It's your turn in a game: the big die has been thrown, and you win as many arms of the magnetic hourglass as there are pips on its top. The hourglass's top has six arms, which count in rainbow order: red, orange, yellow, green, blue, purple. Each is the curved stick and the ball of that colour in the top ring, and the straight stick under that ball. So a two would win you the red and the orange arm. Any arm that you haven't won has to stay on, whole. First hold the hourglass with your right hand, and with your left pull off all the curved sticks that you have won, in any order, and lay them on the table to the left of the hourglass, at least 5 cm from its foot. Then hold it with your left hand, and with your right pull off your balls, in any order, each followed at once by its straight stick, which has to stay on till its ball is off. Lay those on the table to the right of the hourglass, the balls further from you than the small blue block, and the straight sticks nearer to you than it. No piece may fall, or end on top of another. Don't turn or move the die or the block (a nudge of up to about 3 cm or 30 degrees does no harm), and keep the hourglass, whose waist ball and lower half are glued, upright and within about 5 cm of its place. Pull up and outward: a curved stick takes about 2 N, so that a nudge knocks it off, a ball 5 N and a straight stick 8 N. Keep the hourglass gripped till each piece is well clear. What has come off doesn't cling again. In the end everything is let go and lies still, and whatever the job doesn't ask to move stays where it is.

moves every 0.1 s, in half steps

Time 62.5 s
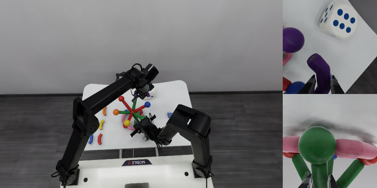C557 R491718345453558567422509438017 L505685369514593534566465567016

L498496496
hold
hold
hold
hold
L488494497
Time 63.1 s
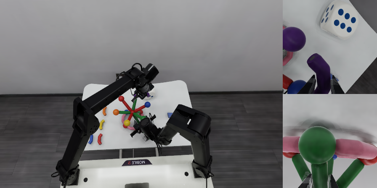C557 R491718345453558567422509438017 L505685368514593534566466567016

L474490498500502502490
L438476498500508506490
L410464500501512508490
L384470496499522512490
L368482497497528518490
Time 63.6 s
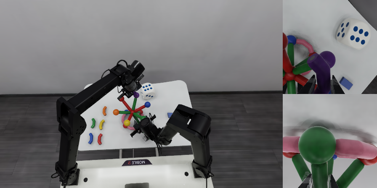C557 R491718345453558567422509438017 L485681368509595531574473562016

L366504495495538522490
L370520493492544524490
L380546494491548521490
L388562497491548519490
L400582497489546515490
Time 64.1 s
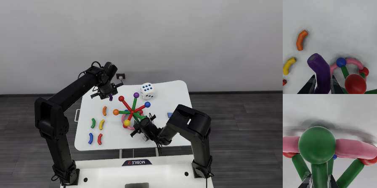C557 R491718345453558567422509438017 L454692365500598520592493537016

L410590498491544511490
L420598501491540507490
L426604503494536506490
L430606503496530504490
L432600501496526502490
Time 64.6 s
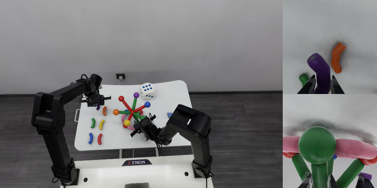C557 R491718345453558567422509438017 L433716364497599511599502513016

L454580505498518500490
L474566506500512498490
L494548504502508496490
L498538502
L502524502
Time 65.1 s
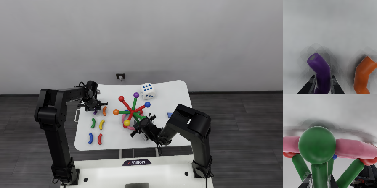C557 R491718345453558567422509438017 L427729364497599511600502506016

L502514502
L502506500500500498515
L502504498500500498515
L502504498500500498511
L502504496
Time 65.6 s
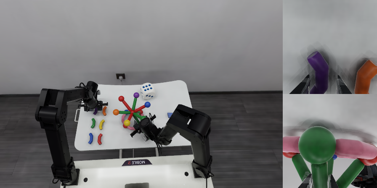C557 R491718345453558567422509438017 L427730364498599512600502506029

L502502496
hold
hold
hold
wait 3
R500500500500500500518 L500484502
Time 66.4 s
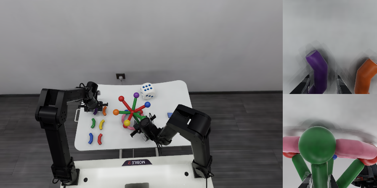C557 R491719345453558567422509438018 L427731364498599511600501506029

R500498500500500500518 L500468502
R509490489500500500515 L513452493504490496500
R515480479 L525446482506480494500
R526470466 L546462465513452483506
R537464456 L559478456518428471506
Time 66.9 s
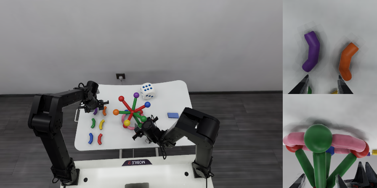C557 R494715339452559566423509436034 L433722359502598518597494524033

R550464441 L563484460521410457500
R559468432 L560482472523404451500
R550478447 L558480478518404443500
R536484466 L556482478514404437500
R521492485 L554482478509408430500
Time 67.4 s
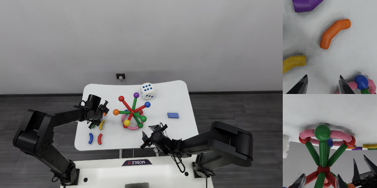C557 R504709326452558566423509436034 L446719349519590538547458577035

R510498497 L554480478503412426500
R504498504 L553478480495416420500
R502496504 L556478478492420415500
R502496504 L560478474484426413500
R502496506 L562476472480432410500
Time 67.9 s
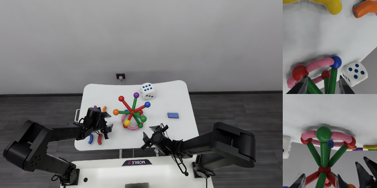C557 R505709325453559566423509437034 L458716341541575552466460585035

R502496504 L562474470476442414500
R500496502 L564474468473450420500
L554474474480464441500
L541480481485476459500
L520488493491486477500
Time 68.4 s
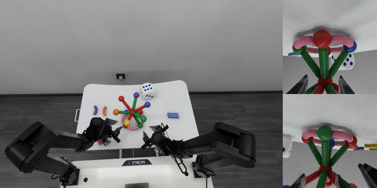C557 R505709326453558567422509438034 L470712334556561556431497572035

L510494501497492490500
L502498502
hold
hold
hold
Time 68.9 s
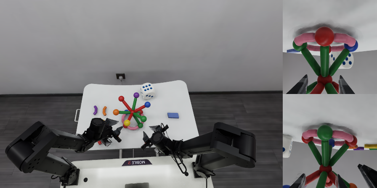C557 R505708326453558567422509438034 L470711334556560557429499571035

R500486500496504502512 L509502509
R500472500492508503512 L519506515
R502456500482516507507 L530512526500502500500
R506452498473522508500 L538516535
R508450501463532512500 L536518532
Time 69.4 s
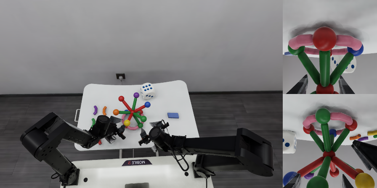C557 R504697327457562566415497447046 L476715339556561556430499571035

R510454501455538513500 L532516528
R510456505445552518500 L522514524
R512458507439562520500 L519512517
R511466511434574522500 L513510513
R513472513432582522500 L511508511
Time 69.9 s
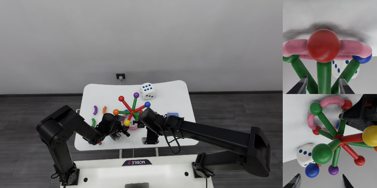C557 R504684331473581553405469499046 L480719344556561556430499571035

R513480517434588522500 L507504509
R511484519439592520500 L504500504
R511492523441594514500 L502498502500502500465
R510494525443596512500 L502498500500502500465
R510502533447598509500 L502500500500502500480
